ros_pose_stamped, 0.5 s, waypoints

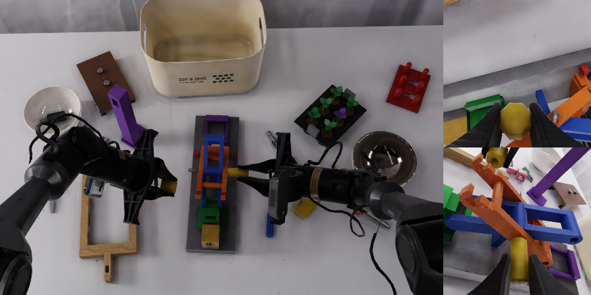R 392 -62 79, 35 84 -42, 83 -7 55, 15. L 369 83 85, 7 -55 -83, 96 -20 21, 22. Camera -3 -4 968, 45 -1 -89, -3 -100 0
right_pose: {position: {x: 0.3923, y: -0.0620, z: 0.0788}, orientation: {x: -0.512, y: -0.668, z: -0.522, w: 0.140}}
right_gripper: {position: 0.0146}
left_pose: {position: {x: 0.3693, y: 0.0834, z: 0.0850}, orientation: {x: 0.760, y: 0.581, z: -0.145, w: 0.252}}
left_gripper: {position: 0.0216}

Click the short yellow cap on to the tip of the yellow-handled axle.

right_pose: {position: {x: 0.3920, y: -0.0622, z: 0.0785}, orientation: {x: -0.511, y: -0.668, z: -0.523, w: 0.140}}
right_gripper: {position: 0.0000}
left_pose: {position: {x: 0.3918, y: 0.0792, z: 0.0907}, orientation: {x: 0.725, y: 0.598, z: -0.167, w: 0.298}}
left_gripper: {position: 0.0000}
